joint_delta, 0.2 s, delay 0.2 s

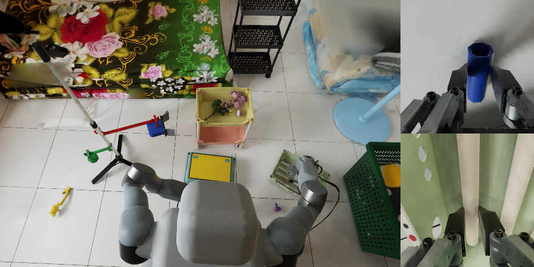R joints -19 54 -50 19 -6 -15 -58, 361 -592 15, -26 -24 -93, 87 -48 -12, 15. L joints 16 -73 87 -81 -136 29 -48, 127 17 13, -36 -1 -93, -36 -92 15, 24. Camera -48 40 1535, 45 1 -89, 6 -100 2

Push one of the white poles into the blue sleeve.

R519370496725492404449485 L454546484386462473447476
